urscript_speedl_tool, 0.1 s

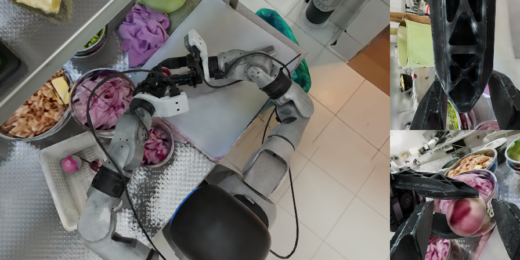R -77 681 292, -99 8 -9, -4 50 87, 54. L -80 689 291, 27 44 86, 12 86 -49, 34. Camera 870, 0 97 22, 100 0 0

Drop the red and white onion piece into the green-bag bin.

speedl(in_tool([0.000, 0.000, 0.000, 0.00, 0.00, 0.00]), a=5) # right
rq_move(88) # right
speedl(in_tool([-0.001, -0.003, -0.001, 0.00, 0.00, 0.00]), a=5) # left
rq_move(255) # left
